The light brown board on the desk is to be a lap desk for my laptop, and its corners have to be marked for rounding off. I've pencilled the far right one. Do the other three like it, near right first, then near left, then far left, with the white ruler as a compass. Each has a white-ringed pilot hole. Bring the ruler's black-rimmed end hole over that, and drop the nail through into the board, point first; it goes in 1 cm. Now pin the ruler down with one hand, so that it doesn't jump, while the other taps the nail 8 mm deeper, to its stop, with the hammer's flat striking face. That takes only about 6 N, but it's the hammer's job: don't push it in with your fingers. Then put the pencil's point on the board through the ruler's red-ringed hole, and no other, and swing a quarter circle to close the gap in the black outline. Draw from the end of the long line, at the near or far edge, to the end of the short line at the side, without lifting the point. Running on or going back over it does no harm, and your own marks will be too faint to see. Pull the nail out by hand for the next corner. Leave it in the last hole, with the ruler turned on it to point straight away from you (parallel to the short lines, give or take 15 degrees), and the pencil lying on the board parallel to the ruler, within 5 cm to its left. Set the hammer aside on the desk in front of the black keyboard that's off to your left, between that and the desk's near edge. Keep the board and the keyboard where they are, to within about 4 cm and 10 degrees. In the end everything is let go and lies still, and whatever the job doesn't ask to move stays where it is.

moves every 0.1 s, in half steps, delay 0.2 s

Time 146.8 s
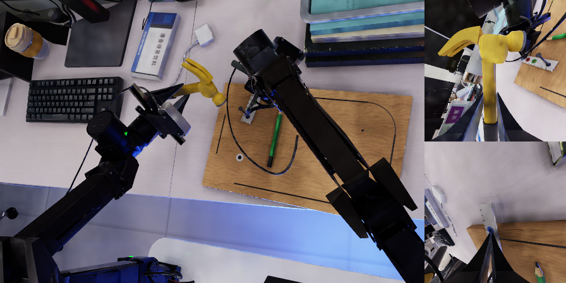C562 R432703337458585531569552450000 L398675333565529570515586451022

L538456509579538527490
L537460507577536527490
L531460504564528521490
L525462502552520513490
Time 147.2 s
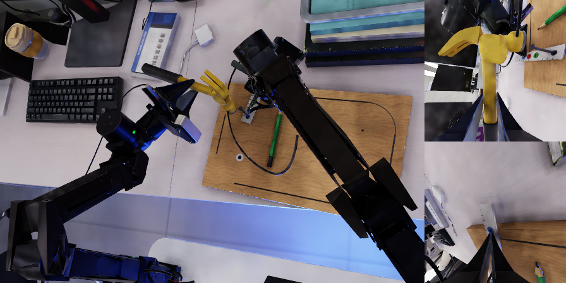C562 R432703337458585531569552450000 L403676336575519563492598479022

L516460502537514507490
L510458501529510502490
L508454499526508500490
L508456499524506500490
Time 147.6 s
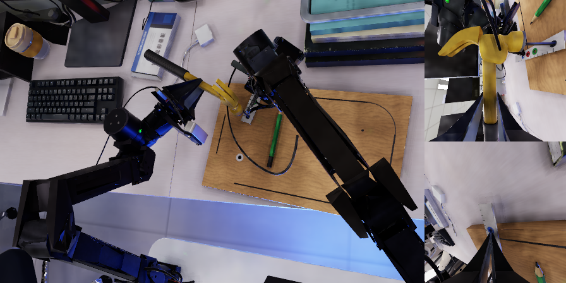C562 R432703337458585531569552450000 L406676337578516560486599492022

L508458499522506501490
L506460499520506501490
L504464499518506501490
L502474500514504500490
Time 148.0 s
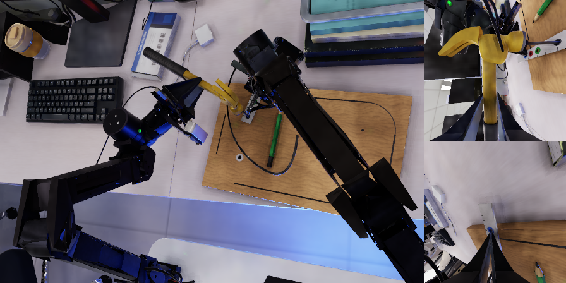C562 R432703337458585531569552450000 L406674337579513560486599497022

L500486500508500499490
L498494500
hold
hold
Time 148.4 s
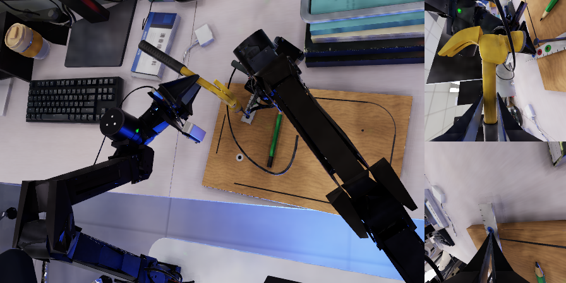C562 R432703337458585531569552450000 L407670337580509559486599504022

hold
hold
hold
hold
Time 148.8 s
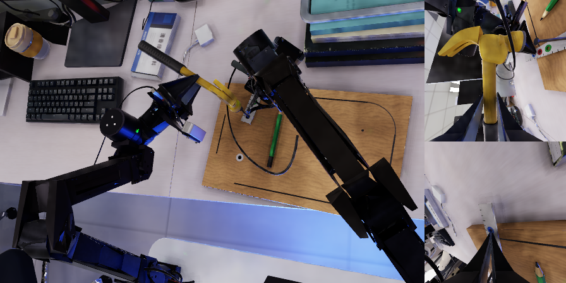C562 R432703337458585531569552450000 L407671337580509559486599503022

hold
L500534500
L500568500
L500526500
L502456500
L502488500
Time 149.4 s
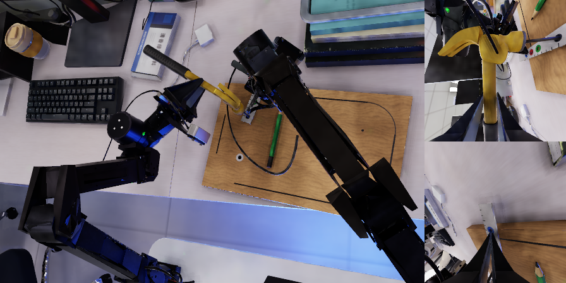C562 R432703337458585531569552450000 L407677337580510559487599501022

L500558502
L500538498492502503490
L501456496
L502482500
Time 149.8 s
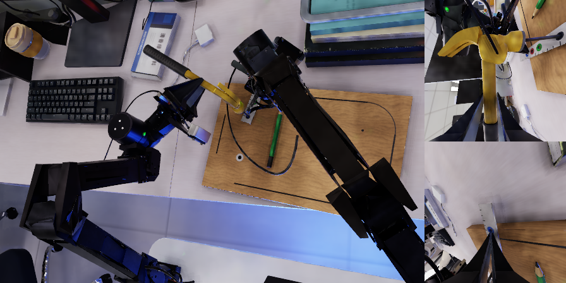C562 R432703337458585531569552450000 L406679337580510559487599500022

L502564500
L501590496492500501490
L501540496
L502464498
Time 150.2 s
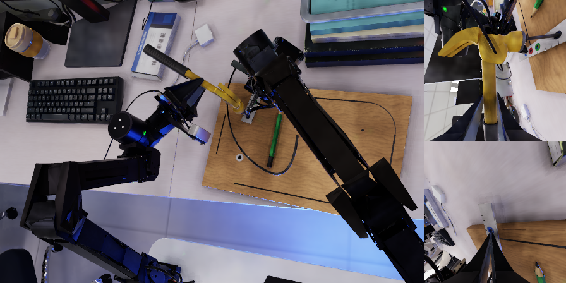C562 R432703337458585531569552450000 L406680337580509559487599502023

L504422497
L504434497
L502478502
L502518500492502501490
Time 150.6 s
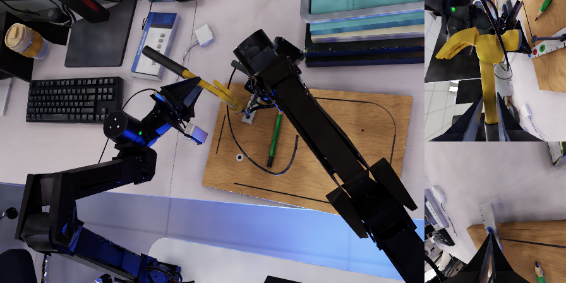C562 R432703337458585531569552450000 L406668337580507560486599507023

L502516500494502501490
L502508500
L502508500
L502506500
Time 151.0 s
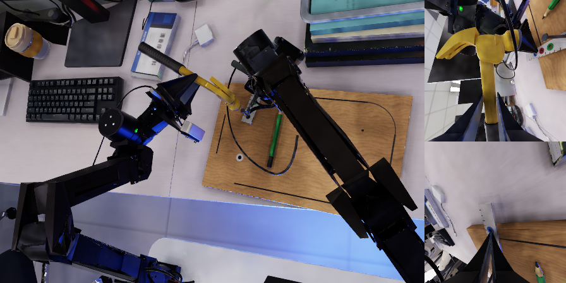C562 R432703337458585531569552450000 L406670337580509559486599504023

hold
hold
hold
R502488500504494499528 L492490499496496499490
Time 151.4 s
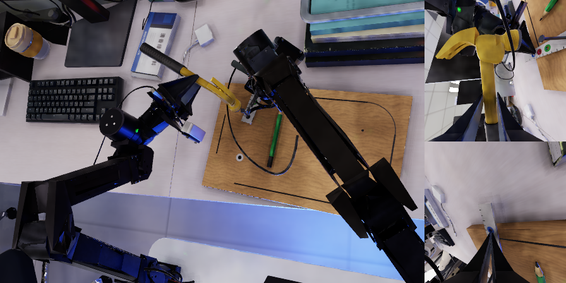C562 R432703337458585531569552450000 L407671337580510559486599503023

R506476499508488499528 L486482498491494495490
R522460499520464499520 L469472498478484489490
R532450499532444499500 L457472496467476483490
R540436510551430505500 L449484495456468476490
R541428518564424509500 L447496496450464473490
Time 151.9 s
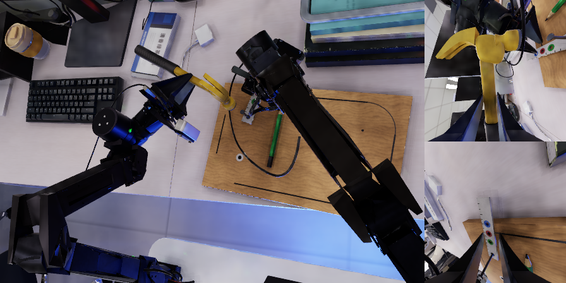C562 R436702332455586525579551466027 L402666336576512563491599492023

R539428519572420512500 L441504495447462471490
R541434516576420511500 L436506493449462471490
R544442514582424508500 L432508492451460469490
R547446515584426508500 L428510492453458468490
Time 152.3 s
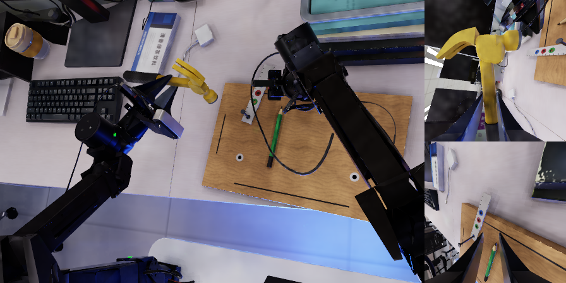C562 R448697331441577525581556519027 L392666334563521575511593464023

R541450516590430507500 L422510491457458466490
R539456515592432507500 L420508492459458466490
R533462515592438505500 L418508490461458465490
R524464515591440503500 L413510488463456467490
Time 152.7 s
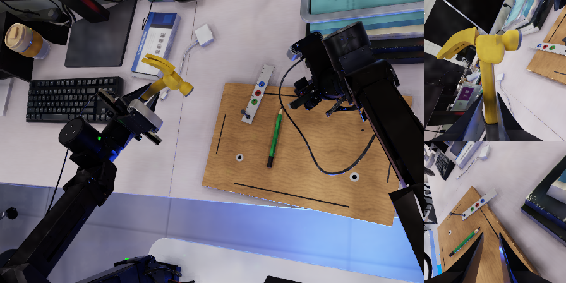C562 R460697330429565527561538569027 L377669331547533582540575447023

R513466516575456503500 L411514487465454467490
R504466516557468504500 L409518487465454465490
R496464517537482507500 L407518487466454464490
R494462517525490506500 L407520487468452464490
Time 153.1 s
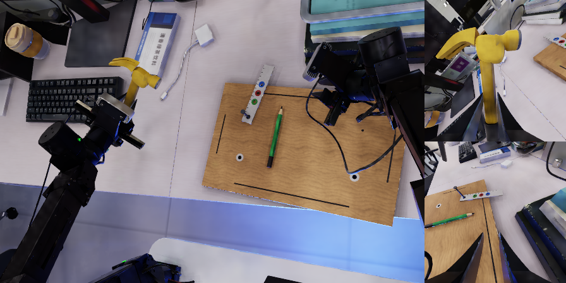C562 R465698330422555528539509592027 L361671327529545585568552449023

R492464517519494507500 L405528484469450466490
R492466515517496506500 L405530484471450466490
R492466515517496506500 L405530484473448466490
R494466515515496506500 L405528484473448466490
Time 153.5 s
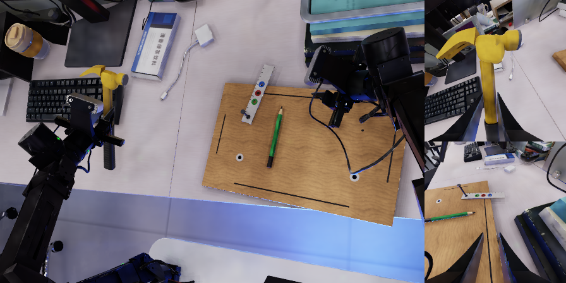C562 R465698330420554528536505593027 L343675324512557582590529466023

R496472513513496504500 L404530482475446465490
R495478509508498503500 L404532480475446467490
R499488504 L408536479477444467490
R500494502 L410536479477442469490
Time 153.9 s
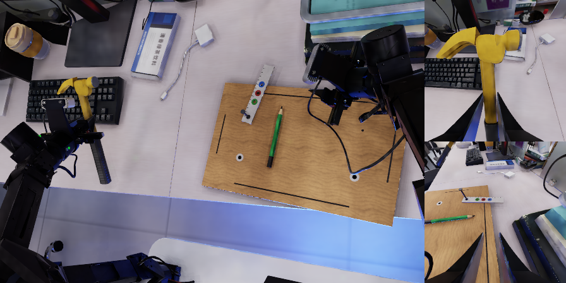C562 R464694331419550530535500594027 L325680321497568573600509496023

L412536479477440469490
L414536478480440471490
L418536478480438471490
L422536477480438473490
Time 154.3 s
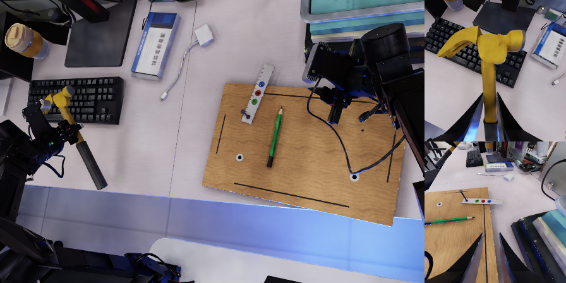C562 R464694332419550530535499594027 L308685319484578561595495531023

L428536476480436475490
L431538474480436475490
L437538473480434477490
L441538470479434479490
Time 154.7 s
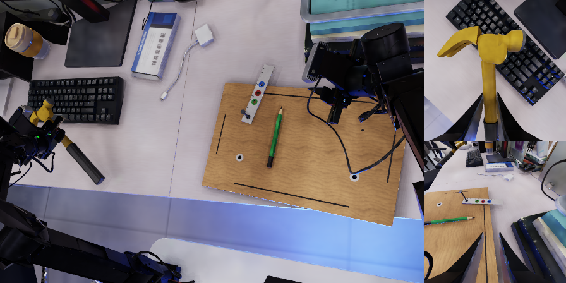C562 R464694332419550530535499594027 L295690318475585546579490561022

L449536471479432479490
L453536470479432481490
L461542469479438483490
L465548465478442485490
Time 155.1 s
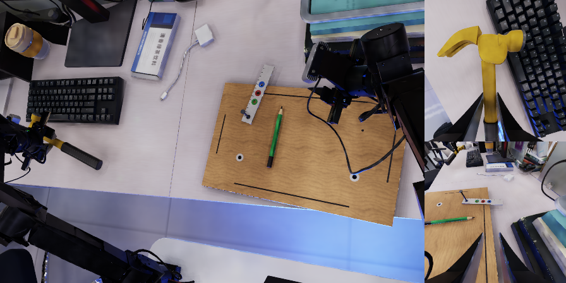C562 R464693332419550530535499594027 L282697319470592525544490589022

L479546467482460488490
L491540469485474492490
L502524475489486496490
L505514479492492497490
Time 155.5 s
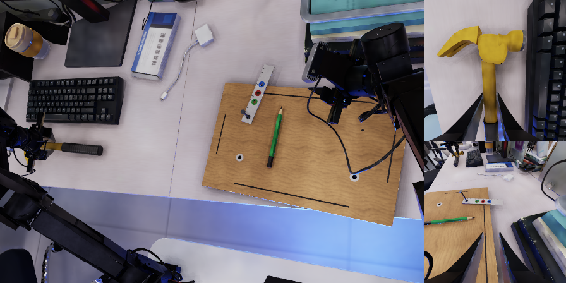C562 R464693332419550530535499594027 L276705317471595512521494598022

L503508479492494499490
L505508481492494499490
L505508481492494499490
L505508481492496497490
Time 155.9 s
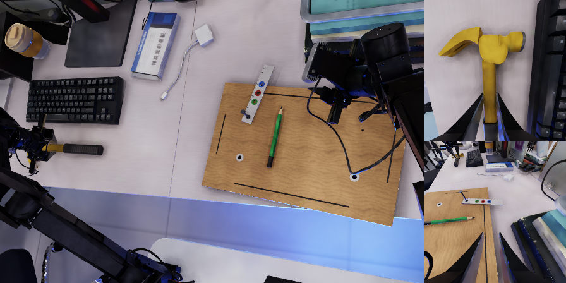C562 R464693332419550530535499594027 L275705317471595511520494598022

L507508481492496497490
L507508481492496497490
L507506481492496497490
L508506483492496497490
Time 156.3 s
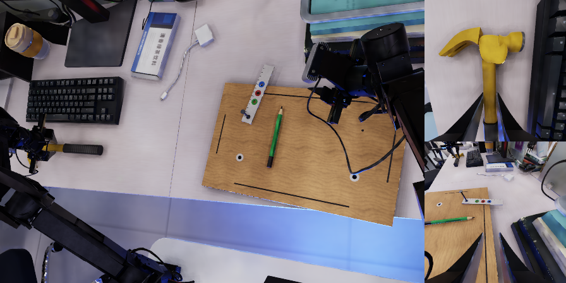C562 R464693332419550530535499594027 L275706317470595511520495598022

L506506485493498497490
L507504491
L506502497
L504502497
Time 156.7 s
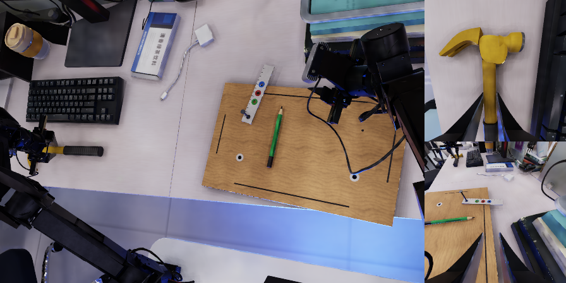C562 R464693332419550530535499594027 L275706316470595508518498598022

L504502497
L504502497
L504502497
L504502497
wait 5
L502502500500500500519
L502502500500500500519
L500498502500500500516
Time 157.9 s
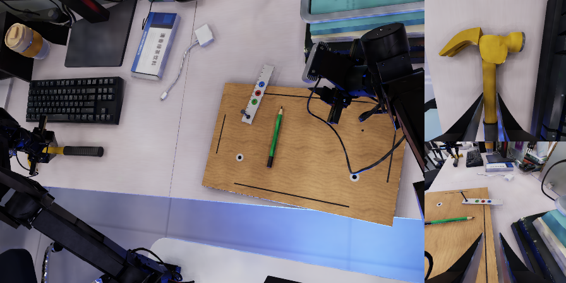C562 R464693332419550530535499594027 L276706315471595507518498598024

L491490509
L495472509503502504500
L503458506503504504500
L521446507499524504500
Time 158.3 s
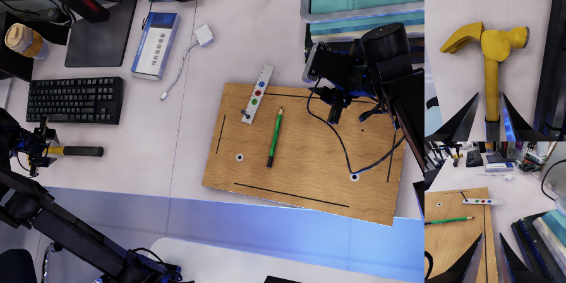C562 R464693332419550530535499594027 L277705314472596506518499598040

L537440507497542507500
L553456506491566507500
L564470511489584508500
L569478514489592510500
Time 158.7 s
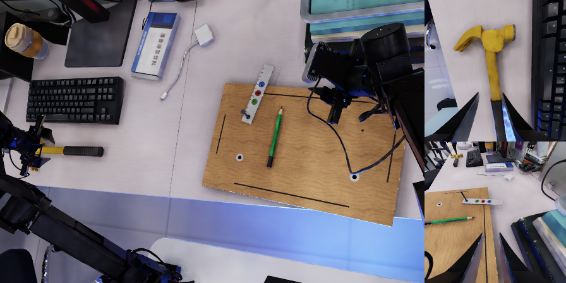C562 R464693332419550530535499594027 L283696312473596508538503592040

L571478514490592512500
L579478515490592514500
L587480516490592514500
L597482514492592513500
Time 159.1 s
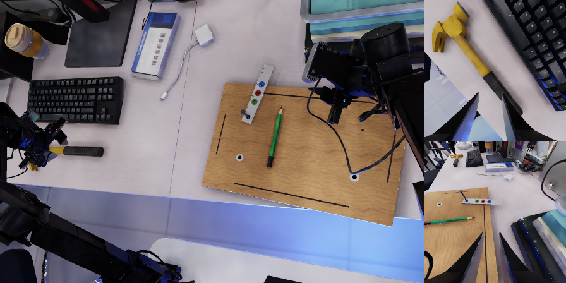C562 R464693332419550530535499594027 L297693310476596513581512557040

L601482514492592513500
L607484515492592513500
L611484514492592513500
L617486513492592513500
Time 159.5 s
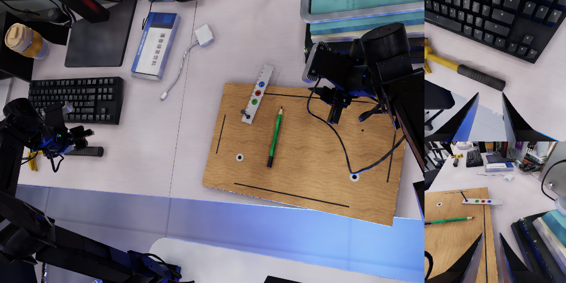C562 R464693332419550530535499594027 L316690309480596518598519503040

L619488511494590515500
L621490511494588515500
L621490509494584515500
L623490508496584515500
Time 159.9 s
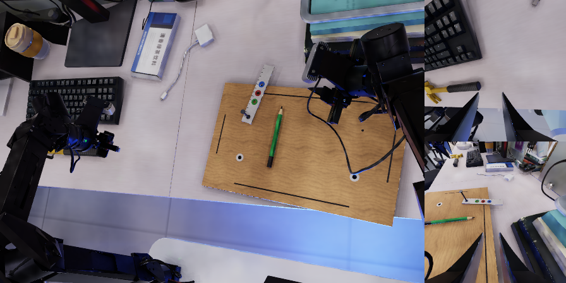C562 R464693332419550530535499594027 L338688310485597521582524448040

L624492506494584515500
L624494506494582517500
L624496504496582517500
L624496502496582517500
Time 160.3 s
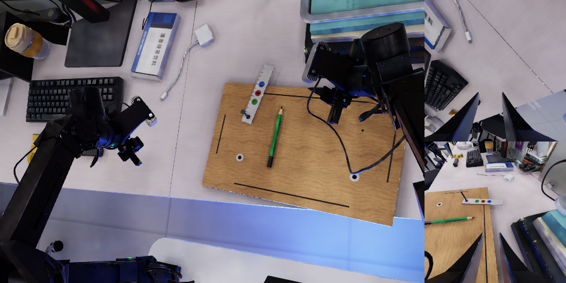C562 R464693332419550530535499594027 L360686311489597523541526412040

L626494504496584517500
L626496504498586516500
L626496506498586516500
L622498506499586518500
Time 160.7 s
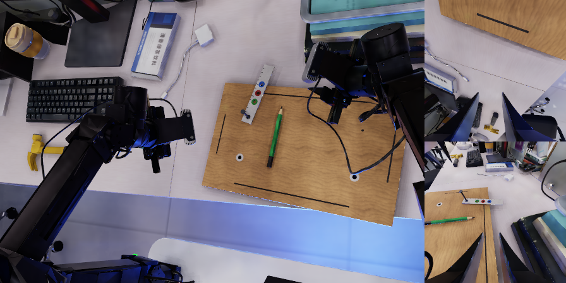C562 R464693332419550530535499594027 L384685312492597525487523404040

L622498506501586518500
L616502503501588518500
L612502504501588518500
L604502505503588520500
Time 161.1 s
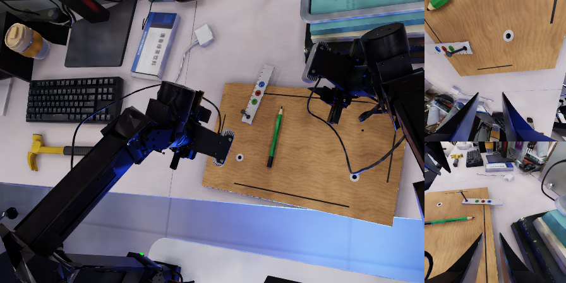C562 R464693332419550530535499594027 L407684313495597526436517425040

L600502504505590519500
L592504505507590519500
L588504505507590517500
L582506506507586517500
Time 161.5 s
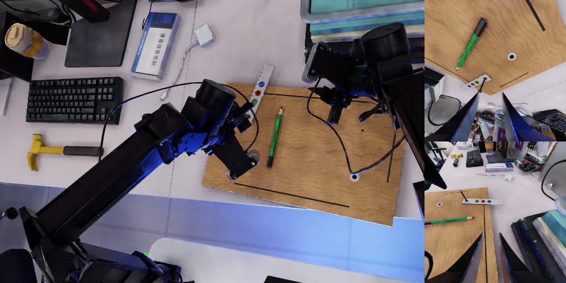C562 R464693332419550530535499594027 L425685314498596527405506471040

L579510505506584515500
L565512503506562511500
L551512503505542505500
L531506504504522499500
